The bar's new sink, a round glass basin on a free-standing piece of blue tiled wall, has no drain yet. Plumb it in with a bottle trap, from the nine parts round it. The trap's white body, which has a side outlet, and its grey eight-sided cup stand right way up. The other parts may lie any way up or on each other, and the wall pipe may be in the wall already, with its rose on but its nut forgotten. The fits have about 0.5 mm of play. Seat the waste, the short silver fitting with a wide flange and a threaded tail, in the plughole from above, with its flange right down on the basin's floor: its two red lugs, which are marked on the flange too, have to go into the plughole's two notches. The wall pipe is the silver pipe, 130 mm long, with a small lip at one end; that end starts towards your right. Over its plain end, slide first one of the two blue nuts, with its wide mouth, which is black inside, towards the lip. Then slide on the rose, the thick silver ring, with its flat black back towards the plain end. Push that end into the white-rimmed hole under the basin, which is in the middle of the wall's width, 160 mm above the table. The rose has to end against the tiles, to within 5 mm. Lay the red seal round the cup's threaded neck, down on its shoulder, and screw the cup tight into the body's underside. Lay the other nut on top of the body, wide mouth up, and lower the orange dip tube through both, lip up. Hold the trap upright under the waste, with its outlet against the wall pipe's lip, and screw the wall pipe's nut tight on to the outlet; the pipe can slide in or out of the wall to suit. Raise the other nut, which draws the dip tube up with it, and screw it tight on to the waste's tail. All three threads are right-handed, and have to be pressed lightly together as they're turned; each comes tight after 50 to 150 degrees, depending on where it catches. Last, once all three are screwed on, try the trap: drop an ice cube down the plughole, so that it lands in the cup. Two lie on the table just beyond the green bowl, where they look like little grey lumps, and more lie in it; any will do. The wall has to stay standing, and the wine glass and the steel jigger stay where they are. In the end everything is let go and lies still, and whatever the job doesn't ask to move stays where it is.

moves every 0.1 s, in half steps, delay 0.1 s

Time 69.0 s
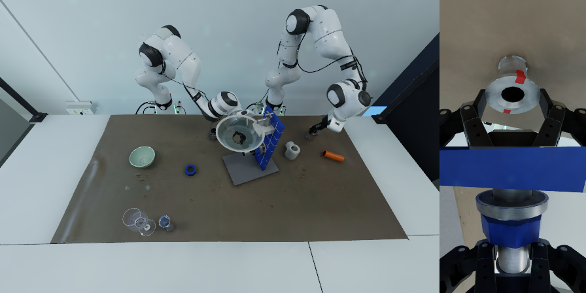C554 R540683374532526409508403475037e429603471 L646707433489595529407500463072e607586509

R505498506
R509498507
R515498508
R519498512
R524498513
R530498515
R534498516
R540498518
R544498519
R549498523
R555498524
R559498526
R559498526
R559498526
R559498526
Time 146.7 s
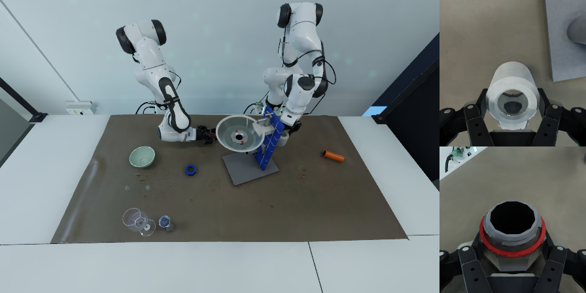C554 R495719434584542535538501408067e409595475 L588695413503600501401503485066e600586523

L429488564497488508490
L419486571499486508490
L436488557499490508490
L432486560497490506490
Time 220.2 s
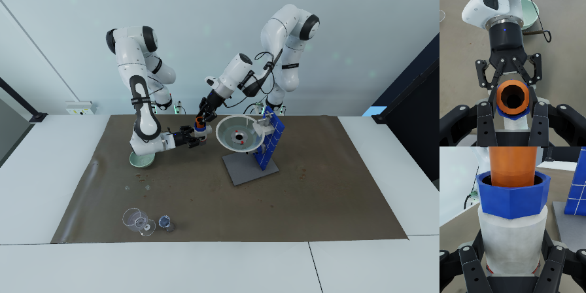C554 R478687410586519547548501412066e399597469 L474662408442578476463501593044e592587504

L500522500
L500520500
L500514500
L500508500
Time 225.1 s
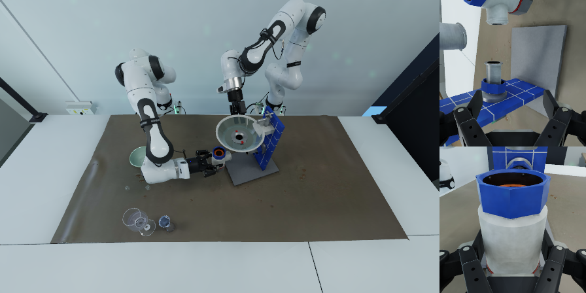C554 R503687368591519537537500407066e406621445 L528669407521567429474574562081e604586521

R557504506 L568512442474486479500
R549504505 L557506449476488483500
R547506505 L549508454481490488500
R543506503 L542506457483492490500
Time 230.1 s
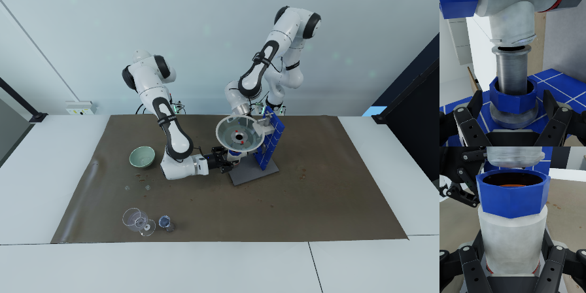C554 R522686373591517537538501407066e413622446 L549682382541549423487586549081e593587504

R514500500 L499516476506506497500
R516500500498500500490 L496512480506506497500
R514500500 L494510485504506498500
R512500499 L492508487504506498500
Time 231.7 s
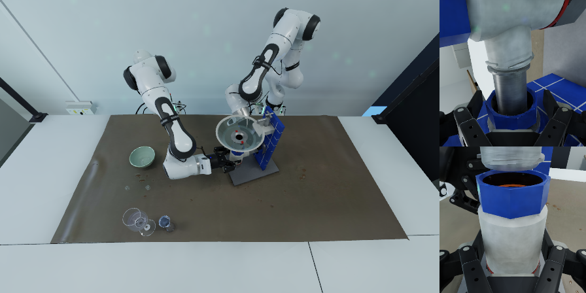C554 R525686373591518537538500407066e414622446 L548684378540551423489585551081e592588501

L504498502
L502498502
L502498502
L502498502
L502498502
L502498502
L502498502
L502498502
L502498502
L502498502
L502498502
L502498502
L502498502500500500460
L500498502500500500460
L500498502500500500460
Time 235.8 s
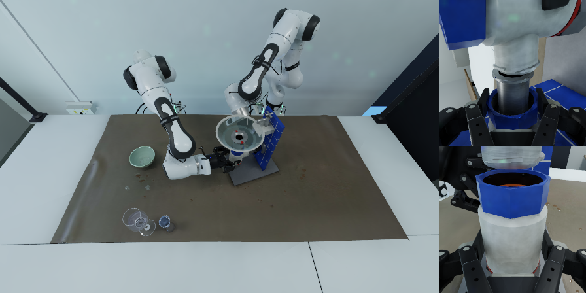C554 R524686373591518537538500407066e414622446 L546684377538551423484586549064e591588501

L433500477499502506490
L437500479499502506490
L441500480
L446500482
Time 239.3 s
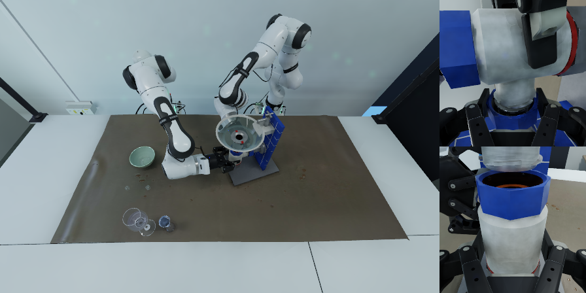C554 R523686373591518536537500407066e414622446 L537682373544524413492597523064e580593492

R513504507 L465496490463510490490
R513504507 L467496490463510490490
R513504507 L467496492463512490490
R513504507 L467498492462512488490
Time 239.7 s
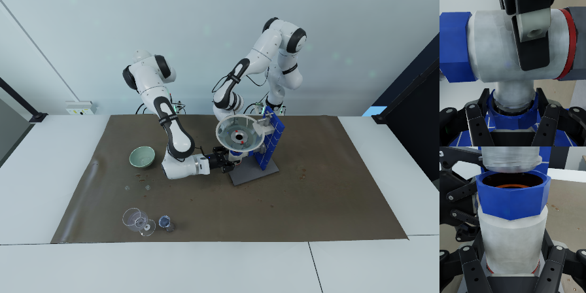C554 R523686373591518536537500407066e414622446 L537681373545506411498600506064e575596488

R513504507 L467498492460512488490
R513506509 L467498492460510488490
R513506509 L467498492460510488490
R511506509 L467498492462510488490
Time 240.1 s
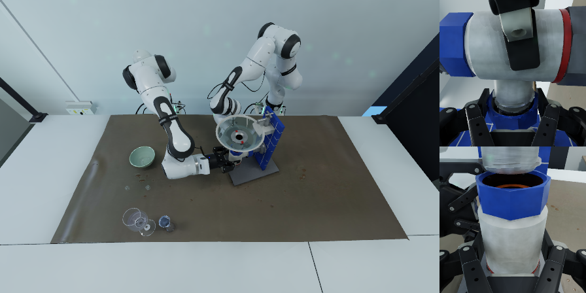C554 R523685373592518536537500407066e414622446 L536680374544487411505599488064e569600484

R511506509 L467498492460510486490
R511506509 L467500492471510491490
R511506509 L469502491481510494490
R511506507 L469502491492510497490
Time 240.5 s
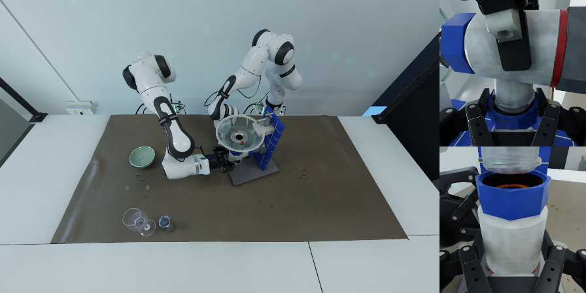C554 R523685373592518536537500407066e414622446 L536680374543471415510596472064e564606480

R511506507 L469504491496510498490
R511506507 L469504491498512498490
R511506507 L469504491498512498490
R511506507 L469504491498512498490
R511506507 L469504491498512498490
R511506511 L471506489508512501490
R510508515 L471508489519512506490
R510508515 L473510489529512509490
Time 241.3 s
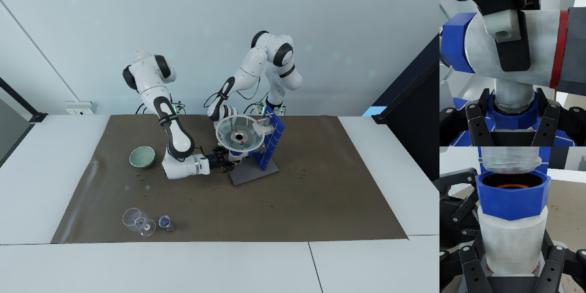C554 R523685373592518536537500407066e414622446 L536679374543469415511595471064e563606480

R510508515 L475512489538512514490
R512506515 L475514491542512515490
R514504515 L477512490544512515490
R514502515 L479514492544512515490
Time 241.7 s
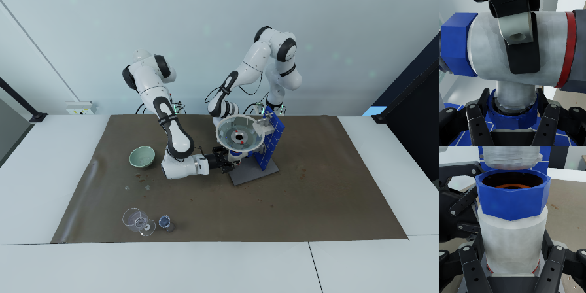C554 R523686373592518536537500407066e413622446 L536680373545483412505599484064e567602483

R516502514 L479514494544512513490
R516504514 L479514494544512515490
R516504514 L479514496542512515490
R515504512 L479514496542512515490
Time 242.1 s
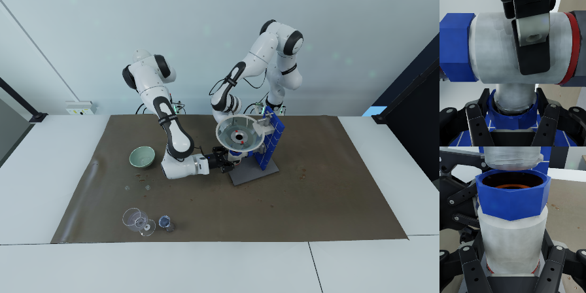C554 R523686373592518536537500407066e413621446 L536681373545503411498600502064e573597488

R515504512 L479514496542512515490
R515504512 L480514498542512515490
R515504512 L480512498540510518490
R515504510 L480512498540510518490
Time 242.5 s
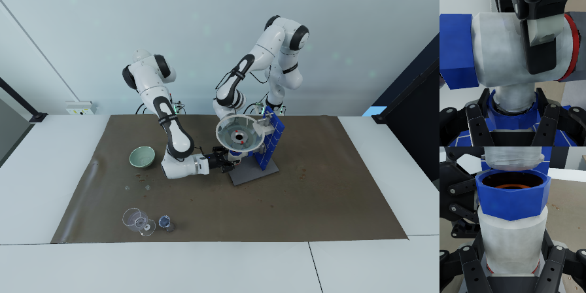C554 R523686373591518536537500407066e413621446 L536682373543523413491597521064e579593491

R513504511 L477512496540510518490
R511504509 L481508494540508516490
R511504509 L481508496538508516490
R511504509 L483506496528508513490
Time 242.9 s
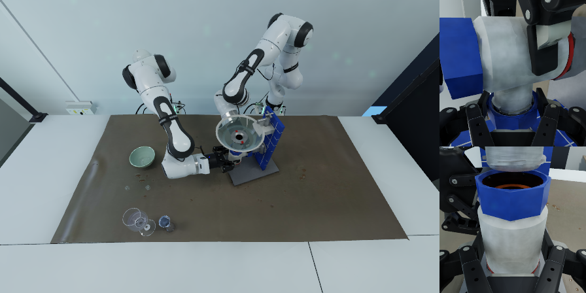C554 R523686373591518536537500407066e413621446 L535683373541542419484591539064e583591493

R511504507 L487504495517508508490
R511506507 L492506497509508505490
R511506507 L492506497506508503490
R511506507 L492504497506508503490
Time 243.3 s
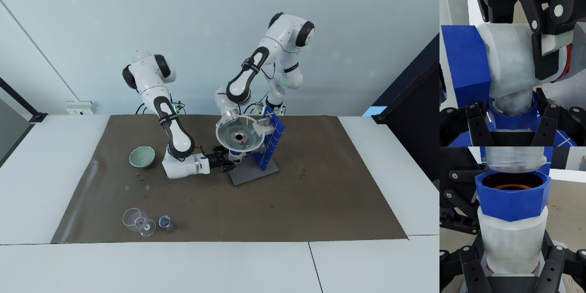C554 R523686374591517536537500407066e413621446 L534683373539549422482587545064e584591494

R511506507 L492504497506508503490
R511506507 L492504497506508503490
R511506507 L492504497507508505490
R509506507 L493502495494508501490
R509506505 L493500495481506496490
R509506505 L493498493471506491490
R507506505 L493498493462506488490
R507506505 L493498493460506486490
R507506505 L491498493458504487490
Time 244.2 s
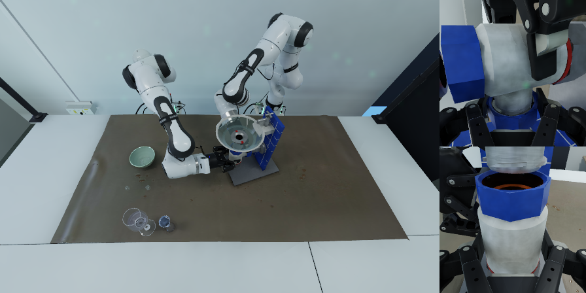C554 R524686374591517536537500407066e413621446 L534683373540537416487593534064e582592493

R507506505 L491498493458504487490
R507506505 L491498495458504487490
R505506506 L491498495456506489490
R505508506 L491498495456506489490
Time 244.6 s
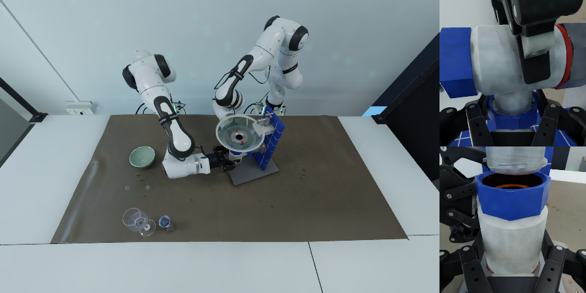C554 R524685374591517536537499407066e413621446 L534682373543516411495599515063e577594490

R505508506 L492498497456506489490
R505510506 L492500497456506489490
R500500500500500500490 L500500500500500500490
L500500500500500500490
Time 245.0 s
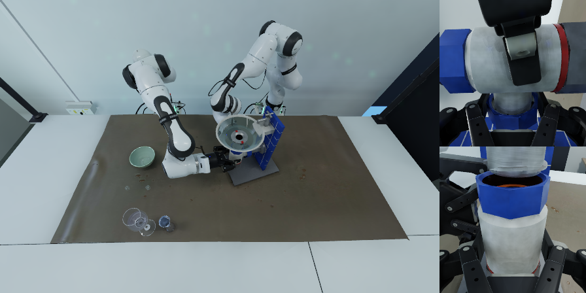C554 R524685373592517536537498407066e413621446 L534681373543496410503600497063e572598486

L500498500506502503490
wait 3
R498506502502500502490 L502502502
R496512504504500504490 L506502501
R496512504504500504490 L506502501
R496512504504500504490 L510502503
R496512504504500504490 L515502504
R496512504 L515502504498502498490
R496512502 L513500505494502497490
R496510502 L513500505489502495490
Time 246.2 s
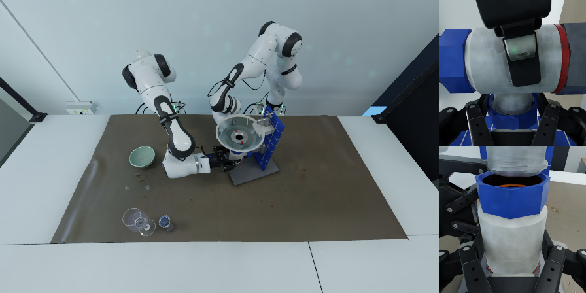C554 R524685374592517536537498407066e413621447 L535681373544496410502600497063e571598486

R496510502 L513498505485502494490
R496510502 L513498505481502492490
R496510502 L513498505477502492490
R496508502 L513498505475502493490
R496508500 L512496503475502493490
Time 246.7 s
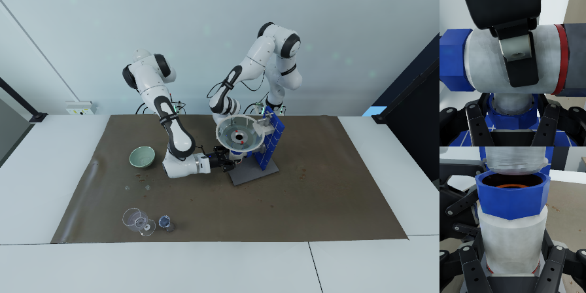C554 R524686374592517536536500407066e414621447 L535681373543491410505600492063e570600485

R496508500 L512496503475502493490
R494506501 L510496503475502495490
R494506499 L510496503475502495490
R494506499 L510496503475500495490
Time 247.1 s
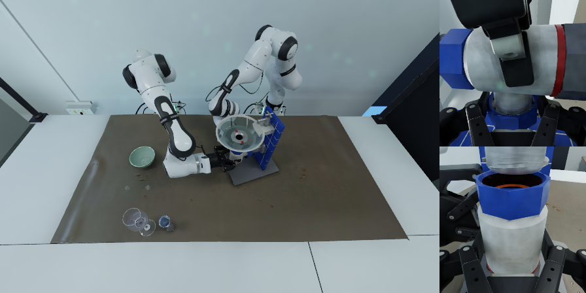C554 R525686374592517536536500407066e414621447 L535680373542483411509598485063e567602483

R494506499 L510496503475500495490
R494506499 L510496503473500495490
R494506499 L510496503473502495490
R494506499 L508496503473502493490
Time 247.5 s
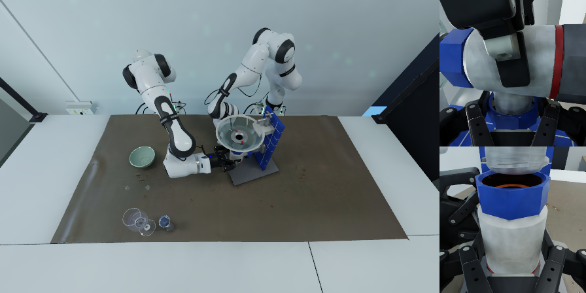C554 R525686374592517536537500407066e414621447 L535680373542475413511597478063e564604482

R494506499 L508496503477502496490
R494506499 L510498501484502498490
R494506499 L510498501488502499490
R494506499 L510498501490502499490
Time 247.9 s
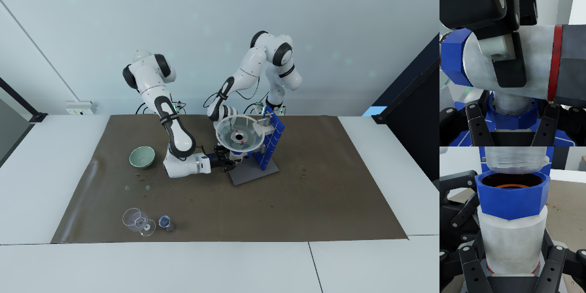C554 R525686374592517536536501407066e414621447 L535680374542469415513595472063e562607480

R494504499 L510498501490502499490
R494504499 L510498501490502499490
R494504499 L510498501490502499490
R494504499 L510498501492502499490
R494504499 L510498501492502501490
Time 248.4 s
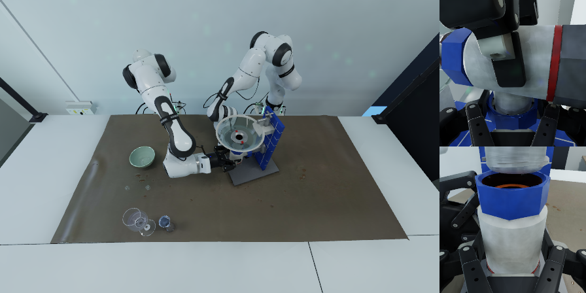C554 R525686374592517536536501407066e414621447 L535680374541468415514595471063e561607480

R494504499 L510498501492502501490
R494504499 L510498501492502501490
R494504499 L510498501492502501519
R494502497 L510498501492502499519
R494502497 L510498501492502499519
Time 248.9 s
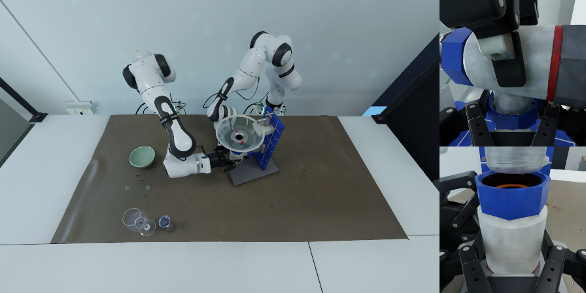C554 R525686374592517536536501407066e414621447 L535680374541468415513595470065e561607480

R494500497 L508500501494502499515
R494496497 L508514497512502503500
R494496497 L509520493529502507500
R494496497 L509522493544504513500
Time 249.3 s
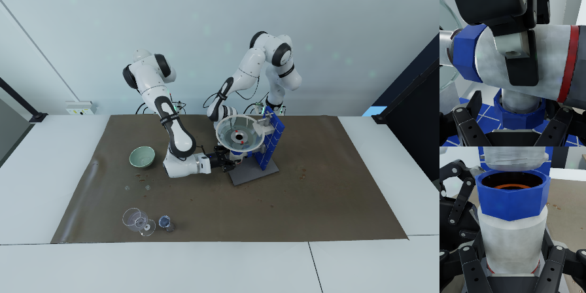C554 R524686374592517536536502407066e414621447 L535678374541466415511594468082e562607481

R494496497 L513514494552502516500
R494496497 L514506498558502518500
R494496497 L516502502558500518500
R494496497 L519504506558500518500
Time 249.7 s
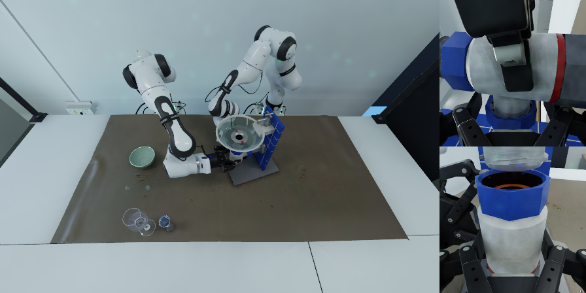C554 R524686374592517536536502407066e414621447 L534681373541487410503599487082e567601485

R494496497 L517506508558502518500
R494496497 L517510508558502518500
R494496497 L515512508556502516500
R494496497 L513512509556504516500
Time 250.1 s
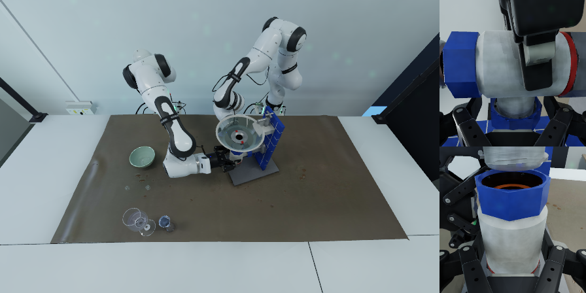C554 R524686374592517536536502407066e414621447 L534682372541514410493599513082e577594490

R494496497 L511512509554504518500
R494496497 L507510507554504518500
R494496497 L506506503552506518500
R494496497 L502500500538506514500
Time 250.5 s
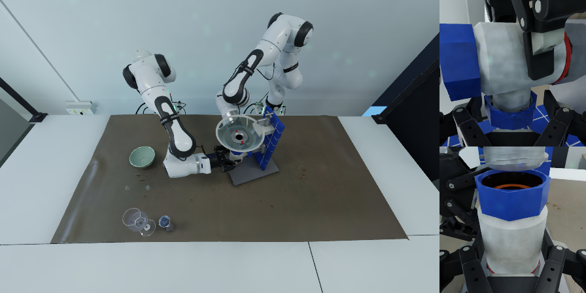C554 R524686374592517536536502407066e414621447 L535684374538540417485592537082e583591494

R494496497 L502496496523506510500
R494496497 L500496498513504505500
R494496497 L496500500510504503500
R494496497 L496500500508504501500
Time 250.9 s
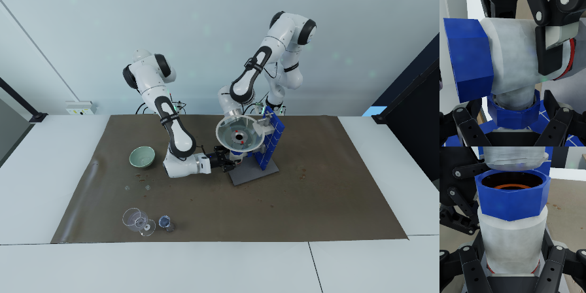C554 R525686374592517536536502407066e414621447 L536684374536550421481587546082e586590496

R494496497 L496500498508504501500
R494496497 L498496496506504501500
R494496497 L500496496
R494496497 L502494498
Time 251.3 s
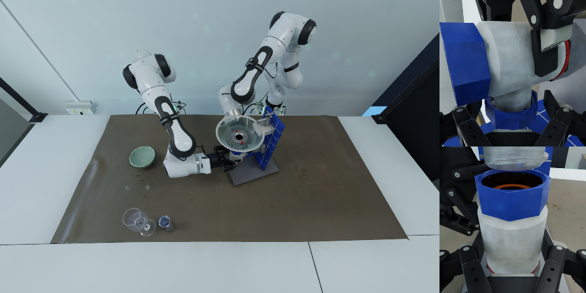C554 R525686374592517536536502407066e414621447 L536684374535552422482585549082e586590496

R494496497
R494496497 L498498504
R494496497 L498500504
R494496497 L500502504
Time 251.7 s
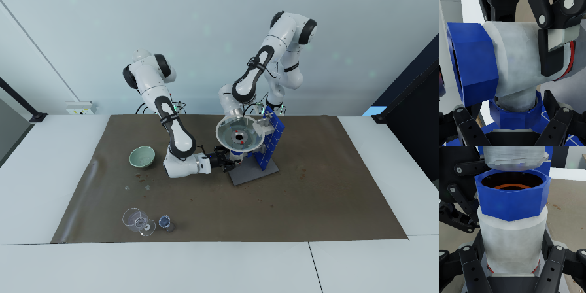C554 R525686374592517536536502407066e414621447 L535684373534553422482585550082e587590496

R494496497 L502502502
R494496497 L504502502
R494496497 L504502502
R494496497 L504502502
R494496497 L504502502
R494496497 L502502502
R494496497
R494496497
R494496497 L502500500500500500460
R494496497 L502500500500500500460
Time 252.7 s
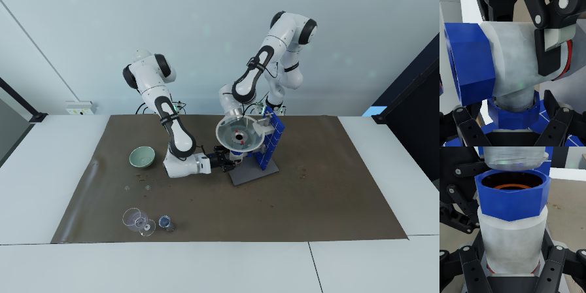C554 R525686374592517536536502407066e414621447 L536684374534553422482585550082e587590496

R494496497 L502500500500500500460
R494496497 L500500500500500500460
R494496497 L502496498498500500460
R494496497 L502496498498500500460
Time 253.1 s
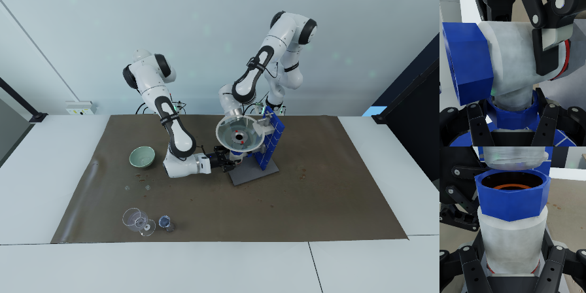C554 R524686374592518536536502407066e414621447 L535684374534553423482585550062e587590496

R494496497 L502496498498500500460
R494496497 L502496498
R494496497 L502496498
R494496497 L502496498
R494496497 L502496498
R494496497 L502496498
R494496497 L502496498
R494496497 L502496498
R494496497 L502496498
R494496497 L502496498
R494496497 L502496498
R494496497 L502498498
R494496497
R494496497
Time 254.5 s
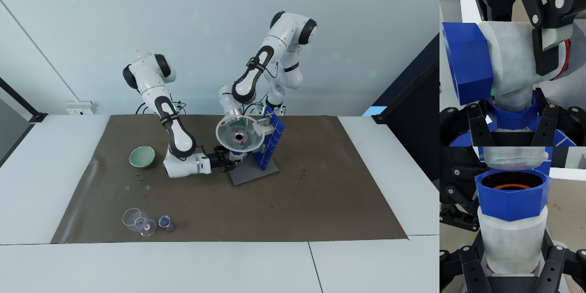C554 R524686374592518536536502407066e414621447 L535684374534553422482585550062e587590496

R494496497 L502496498492500497490
R494496497 L502494498485498494490
R494494499 L502494498479498492490
R494496499 L502494498477496490490
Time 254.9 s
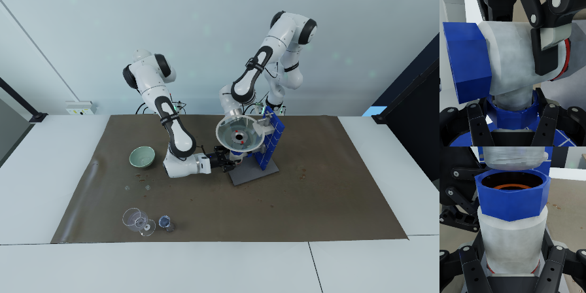C554 R525686374592518536536502407066e414621447 L535684374533550420483587547062e587590496

R494496499 L502494498475496489490
R494496497 L502494498473496489490
R494496497 L502494498473496489490
R494496497 L502494498472494487490
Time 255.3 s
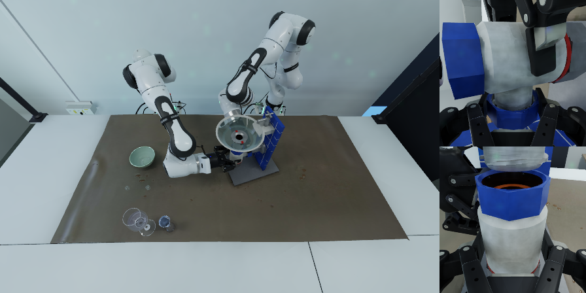C554 R525686374592518536536502407066e414621447 L535683374534538414487592536062e585590495

R494496497 L502494498472494487490
R494498499 L500500500500500500490
R494498499 L500500500500500500490
R494496499
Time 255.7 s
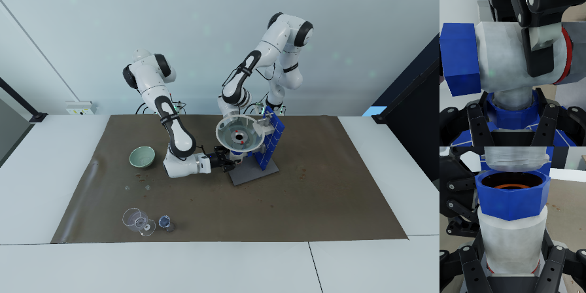C554 R525686374592518536536500407066e414621447 L535683373535530411489595528062e583591494

R494496499
R494496499
R494496499 L500500500498500498490
R494496499 L500498500494500497490
R494496499 L500498500489500495490
R494496499 L500500500500500500490
R494496499
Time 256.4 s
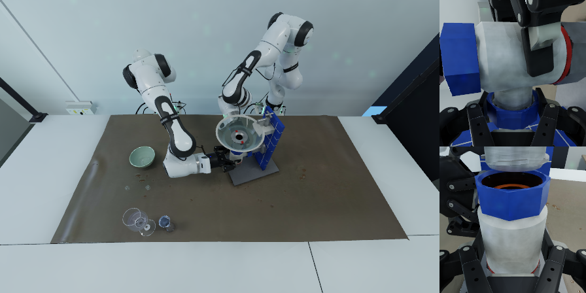C554 R525686374592518536536500407066e414621447 L535683373535529411490596527062e583591494

R494496499
R494496499
R494496499500498500521 L500500500500500500521
R494496499500498500521 L500500500500500500521
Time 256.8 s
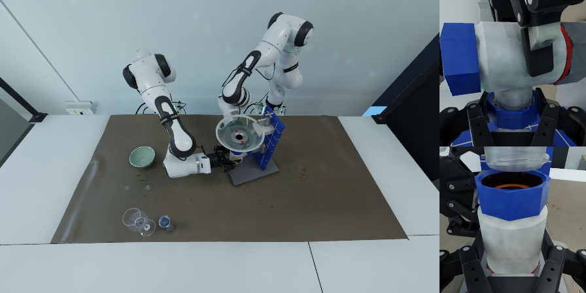C554 R525686374592518536536500407066e414621447 L535683373535529411490596527062e583591494

R494496499500498500521 L500500500500500500521
R498494496500498498514 L498502500500500500516
R503488494 L492508505
R507486493 L489516507
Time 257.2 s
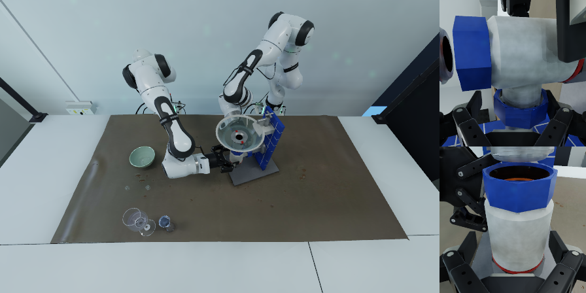C554 R523688375591519537538502407087e414621447 L537681372535529411488596526082e584591495

R507488491 L489518507
R507488493 L492516505
R507490493 L496514500
R508494495 L498510498
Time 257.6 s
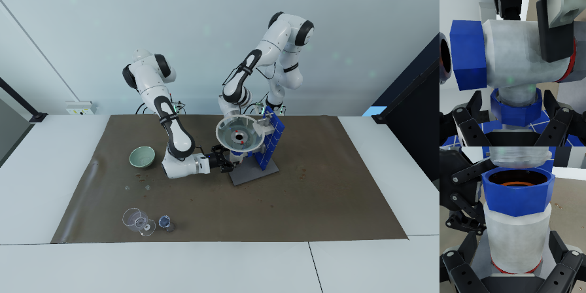C554 R523686374591518537538501407087e414621447 L536682374535529411489596527082e584591495

R504498498 L498508496
R502502498 L498506496
R502504496 L497504494
R500504496 L497500494
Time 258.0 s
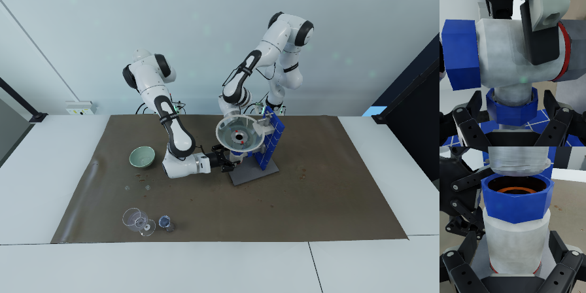C554 R524685374591518537538500408087e414621447 L536683374535529411490596528082e584591495

R502504496 L497498494
R502504496 L497496494
L497496494
L498498496
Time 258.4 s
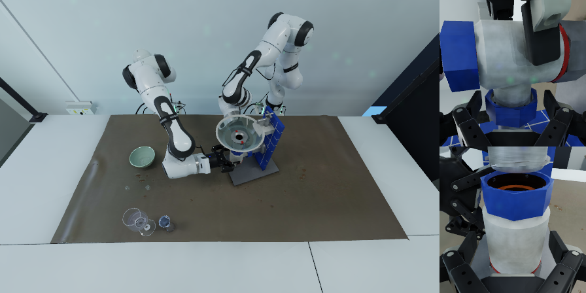C554 R523686374591518537538501407087e414621446 L535683374535529411490596528082e583591494

hold
hold
hold
hold
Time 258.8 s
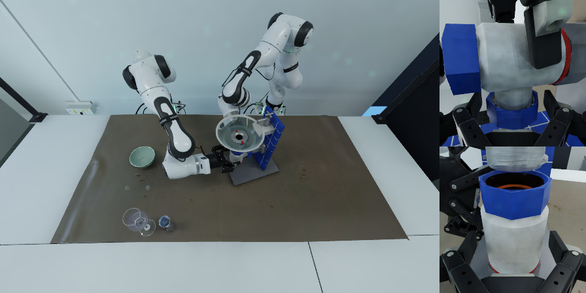C554 R524686374591517537538500407087e413622446 L535683373535529411489596527082e583591494

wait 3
R466500488 L492492523
R433500477 L485486542
R400494465 L477478565
R377488463 L475474583
R367474464 L480468589503502494505
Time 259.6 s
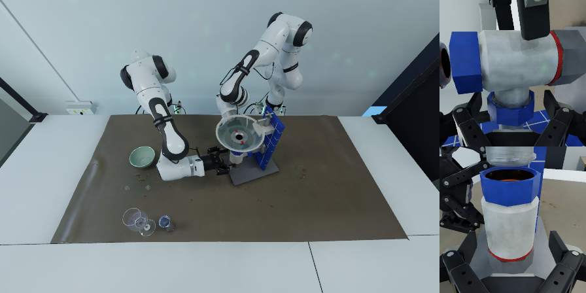C554 R516685370592517535536501407087e410622445 L532682376535529411490596527082e583591495

R369460466 L488462588503504488505
R390432474500500518463 L497462567506514463505
R412410484502504532463 L505464548508522443500
R435382495503508548464 L509468531508528429500
